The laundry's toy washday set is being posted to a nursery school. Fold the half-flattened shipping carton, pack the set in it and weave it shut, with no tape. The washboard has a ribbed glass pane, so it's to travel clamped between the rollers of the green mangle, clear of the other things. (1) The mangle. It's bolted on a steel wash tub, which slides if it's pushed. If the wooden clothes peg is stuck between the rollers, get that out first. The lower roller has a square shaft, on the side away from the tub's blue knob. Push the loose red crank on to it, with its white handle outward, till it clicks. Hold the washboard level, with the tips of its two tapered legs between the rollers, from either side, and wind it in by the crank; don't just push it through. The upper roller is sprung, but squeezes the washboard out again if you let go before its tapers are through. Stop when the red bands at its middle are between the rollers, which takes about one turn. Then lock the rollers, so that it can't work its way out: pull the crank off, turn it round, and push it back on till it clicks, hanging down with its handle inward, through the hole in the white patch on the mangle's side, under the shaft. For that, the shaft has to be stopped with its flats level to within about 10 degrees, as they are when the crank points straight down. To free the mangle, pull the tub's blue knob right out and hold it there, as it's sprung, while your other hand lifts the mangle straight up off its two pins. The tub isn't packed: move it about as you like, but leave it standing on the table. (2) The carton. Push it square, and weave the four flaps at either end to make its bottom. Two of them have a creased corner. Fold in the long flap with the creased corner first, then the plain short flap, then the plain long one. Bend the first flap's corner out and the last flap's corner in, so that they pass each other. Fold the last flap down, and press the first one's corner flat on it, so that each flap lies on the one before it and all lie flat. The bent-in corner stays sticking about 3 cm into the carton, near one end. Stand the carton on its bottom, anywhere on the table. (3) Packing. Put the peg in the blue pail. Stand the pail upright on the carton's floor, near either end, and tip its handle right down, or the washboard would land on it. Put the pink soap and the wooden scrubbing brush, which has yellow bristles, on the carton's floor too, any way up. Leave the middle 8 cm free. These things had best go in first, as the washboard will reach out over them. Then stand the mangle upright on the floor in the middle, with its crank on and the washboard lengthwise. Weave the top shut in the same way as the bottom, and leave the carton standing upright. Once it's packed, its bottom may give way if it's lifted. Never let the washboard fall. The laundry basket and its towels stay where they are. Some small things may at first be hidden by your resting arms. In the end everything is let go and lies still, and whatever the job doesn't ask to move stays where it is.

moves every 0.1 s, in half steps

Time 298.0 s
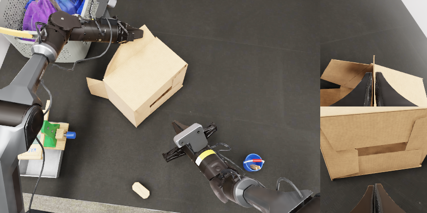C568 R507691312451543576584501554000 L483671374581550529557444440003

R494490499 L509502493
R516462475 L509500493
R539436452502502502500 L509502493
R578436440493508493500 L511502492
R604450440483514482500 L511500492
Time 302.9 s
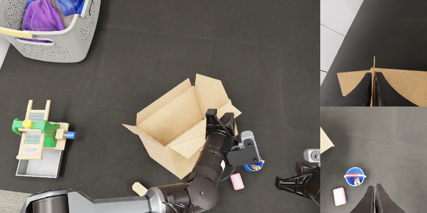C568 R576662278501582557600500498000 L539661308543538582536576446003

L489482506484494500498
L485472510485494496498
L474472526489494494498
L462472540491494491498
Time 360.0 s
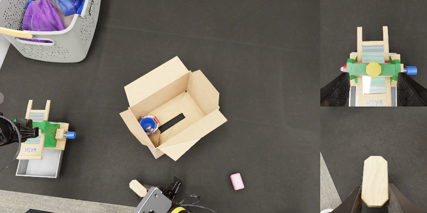C568 R484700267438563546560501580026 L411664304503587548600499495052

R508388511500496514490
R510380515498492512490
R513376516501488508490
R510376515505484503490
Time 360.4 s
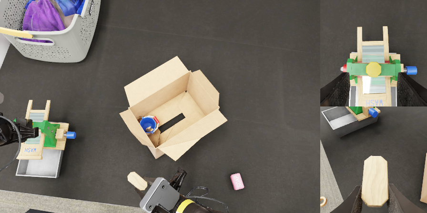C568 R485679269431557544557506582026 L411664304503587548600499495052

R513378520512486496490
R518382528515490492490
R531400554517500479490
R542418577516510471490
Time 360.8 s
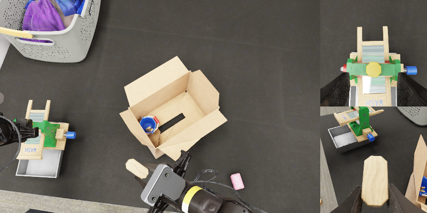C568 R487659276431557545553497585026 L411664304503587548600499495052

R556452603512522460490
R564476616509530450490
R567500621505534443490
R568510625503538441490
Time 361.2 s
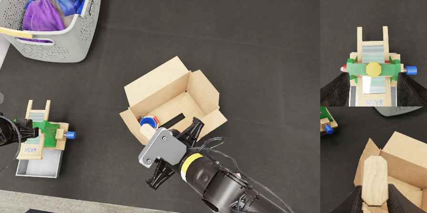C568 R496653294456569557561477576026 L411664304503587548600499495052

R570512625505542439490
R572510627507546440490
R572510627509552440490
R574510626511556440490
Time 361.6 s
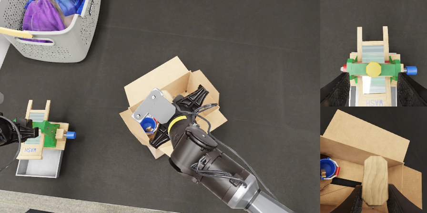C568 R505654315495575566566453558026 L411664304503587548600499495052

R571526619507552452490
R570542611503546465490
R550534573501530482490
R530520536502516490490
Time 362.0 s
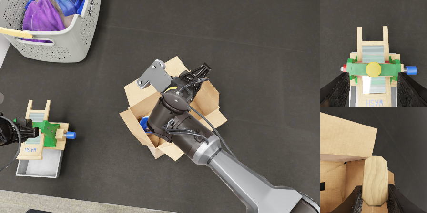C568 R514660330523573564567440544026 L411664304503587548600499495052

R514504512503506495490
R507498507
R505498505
R505498503
R505498503
R505498505
R505498505
R505498503
R503498504
R503498504
R505498503
R505498505
R505498505
R505498503
R505498503
R505498503
R505498503
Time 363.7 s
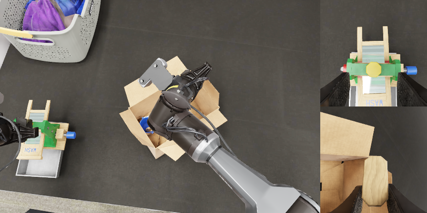C568 R515660331524573564567440543026 L411664304503587548600499495052

R505498503
R503500504
hold
hold
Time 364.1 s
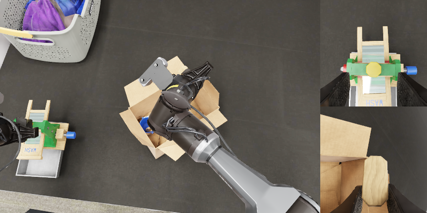C568 R515659331525571565567439541026 L411664304503587548600499495052

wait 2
R505532503495500497490
R507562507493500495490
R505566505495500497490
R507574509495500497490
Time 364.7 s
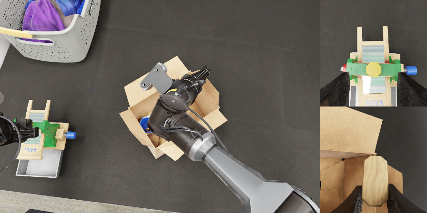C568 R516667331527573563566438543025 L411664304503587548600499495052

R508578511495498497490
R506566511
R505570509496498499490
R505576509
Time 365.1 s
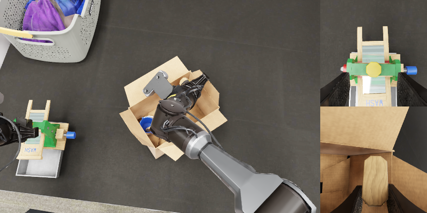C568 R517679333528574562564438545025 L411664304503587548600499495052

R505558507
R505564507
R503566508
R503554506
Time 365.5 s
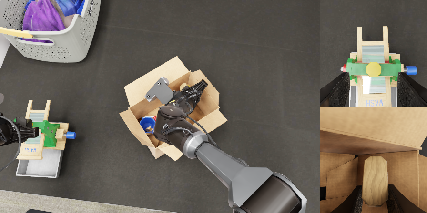C568 R518689333528574561564438545025 L411664304503587548600499495052

R503552504
R505546503
R505544503
R505542503
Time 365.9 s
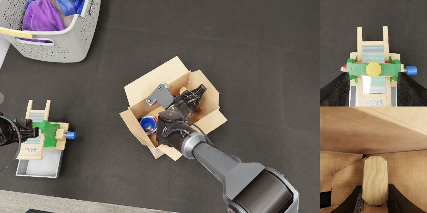C568 R518696334527574562564438545025 L411664304503587548600499495052

R503530504
R502524502
R504520501
R504522501
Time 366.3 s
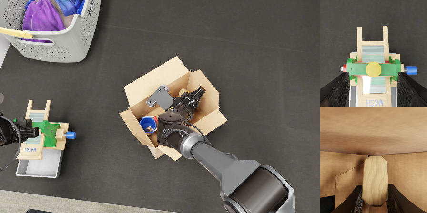C568 R518700334527574562565438545025 L411664304503587548600499495052

R506524501
R504520499
R504518499
R504518499
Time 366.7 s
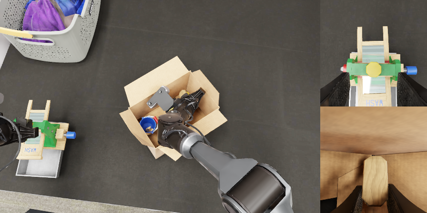C568 R518702334527574562565438545025 L411664304503587548600499495052

R504514499
R504510499
R504508499498500500514
R504506499498500500511
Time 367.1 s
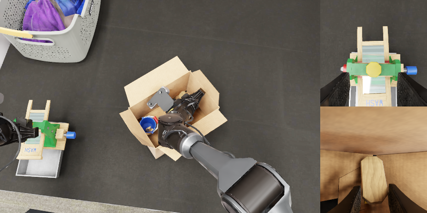C568 R518703335527574562565438545033 L411664304503587548600499495052

R504506499498500500506
R504506499
R504506499
R504506499
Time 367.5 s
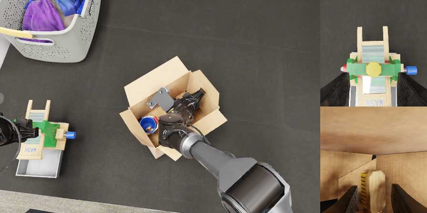C568 R519703335527574562565438545036 L411664304503587548600499495052

R502506498
R502504498
hold
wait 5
R494478487
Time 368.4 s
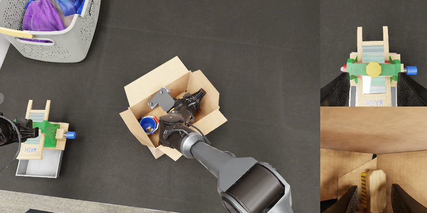C568 R519704335527574562565439545036 L411664304503587548600499495052

R490456475
R490428475
R489408481
R493392495
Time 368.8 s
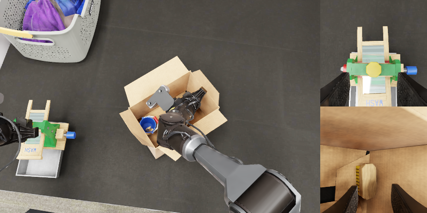C568 R518694332527574561564439546036 L411664304503587548600499495052

R495378507
R492364503505502503500
R489356496507502505500
R495364479507502505505
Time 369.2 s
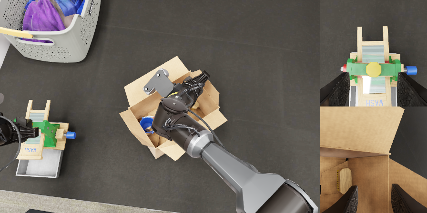C568 R517673333526573563565438544037 L411664304503587548600499495052

R499374464507500505505
R527422427496496513514
R551462397487494520512
R568492378482494529506
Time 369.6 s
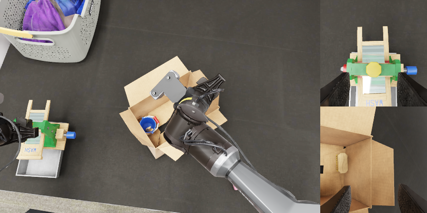C568 R523661321521576561568444547052 L411664304503587548600499495052

R574506375483496537500
R574508375491500544500
R572506376497504549500
R570510378504508552500
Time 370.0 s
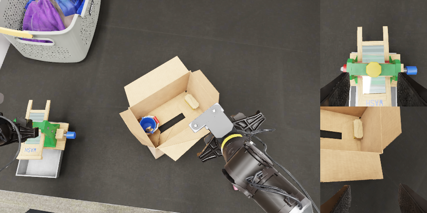C568 R537663299503583556580465548052 L411664304503587548600499495052

R569512380508512551500
R561542394505518548500
R552570405498522543500
R534606432483526533500
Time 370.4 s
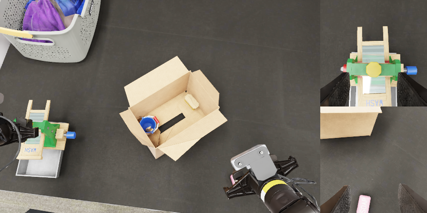C568 R549672280490582556591486538052 L411664304503587548600499495052

R519626455469528525500
R512634470455526513500
R508640474446522502500
R504592485462512500500
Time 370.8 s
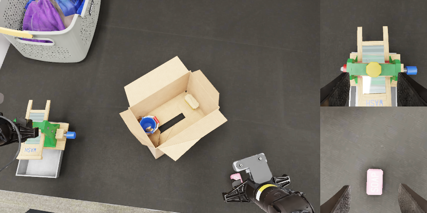C568 R553695273492594533597499526052 L411664304503587548600499495052

R499542496482506501500
R496508503
R495500505
R495498505
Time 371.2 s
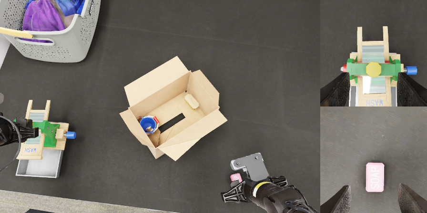C568 R553698272493596528597500525052 L411664304503587548600499495052

R495498505
R495498505
R495498505
R495498505
R495498505
R497498505
R497498505
R497498505
R499498504
R499498504
R499498504
R499498504
R499498504
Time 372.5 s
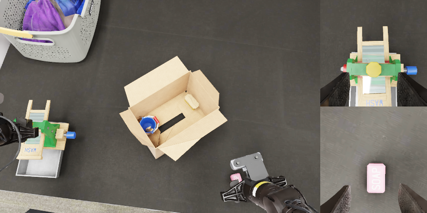C568 R553699273492596528597501524052 L411664304503587548600499495052

R499496504
R499496504
R498498502
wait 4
R499520508
R500540514
R502548514
R503542508500502498500
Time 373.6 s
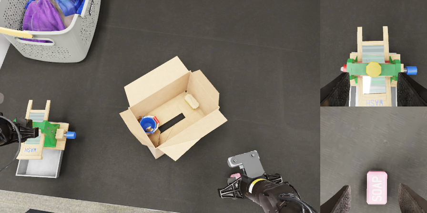C568 R552704275492595529597501524052 L411664304503587548600499495052

R503534506
R505530503
R504528501
R504524499
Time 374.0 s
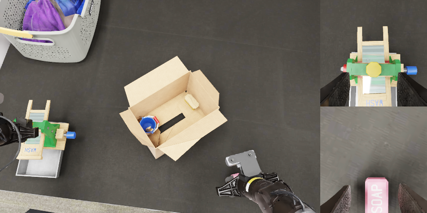C568 R552708276492595529597501523052 L411664304503587548600499495052

R504522499
R504516499
R504518499
R504518499
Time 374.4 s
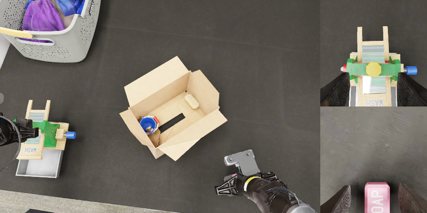C568 R552711277492595529597501523052 L411664304503587548600499495052

R506516497
R505510495
R505508493
R507506493
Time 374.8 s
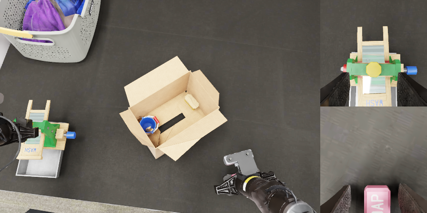C568 R551712278492595530597501523052 L411664304503587548600499495052

R505506493
R505504493
R505504493500500498490
R505504493500500498490
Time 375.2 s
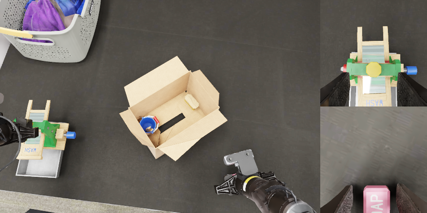C568 R552712278493595530597501523045 L411664304503587548600499495052

R505504493498498498481
R505504491498498498481
R503504491498496498489
R505504493
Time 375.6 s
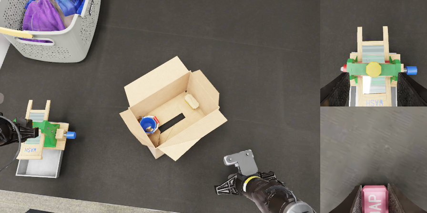C568 R552712278492595530597500524027 L411664304503587548600499495052

R505504493
R505504493
R505504493498500500490
R505504493498500500490
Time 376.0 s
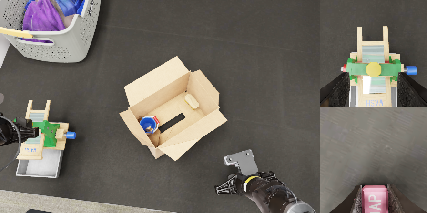C568 R552712278492595530597501524027 L411664304503587548600499495052

R505504493498500498490
R505504493
R503504493
R503504491
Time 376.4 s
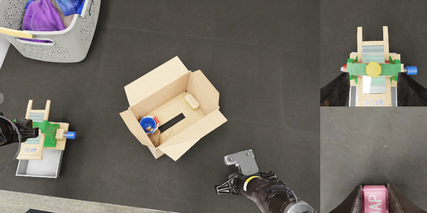C568 R552712278492595530597501523027 L411664304503587548600499495052

R503504491
R503504491
R505504491
R505504491
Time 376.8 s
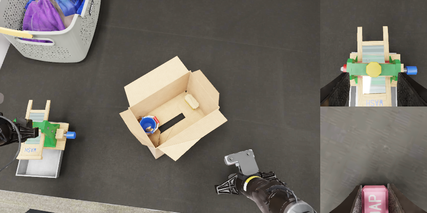C568 R552712278492595530597501523027 L411664304503587548600499495052

R503504491
R503504491
R503504491
R503504491
R503504491
R505504491
R503504491
R503504491
R503504491
R503504491
R505504491
R503504493
R503504493
R503504491
R503504493
R503504493
R503504493
R503504491
R503504493
R503504493
R503504493
R503504493
R503504493
R503504493
R503472493
R503442493
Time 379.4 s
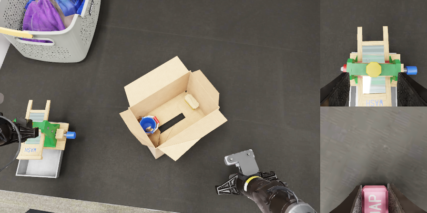C568 R552710278493595530597500524027 L411664304503587548600499495052

R498410498508498501490
R495394505519496503490
R492380511530488497490
R490372516535482493490
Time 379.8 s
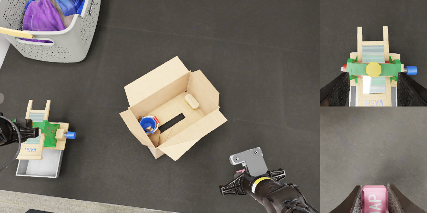C568 R551693279491591540596497527027 L411664304503587548600499495052

R487368522536482486490
R488368528536484482490
R477380548527486476490
R465392564520490471490
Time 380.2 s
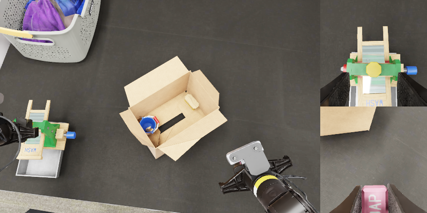C568 R547673285495583555591482536027 L411664304503587548600499495052

R458424571512494470490
R458454571505500469490
R462474569503502467490
R462478569505506469490
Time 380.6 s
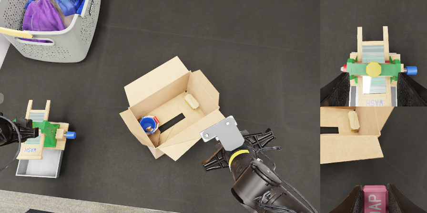C568 R539666297508582557586465538027 L411664304503587548600499495052

R462478571509508468490
R462478571510508470490
R462478571514510472490
R462476571518512473490
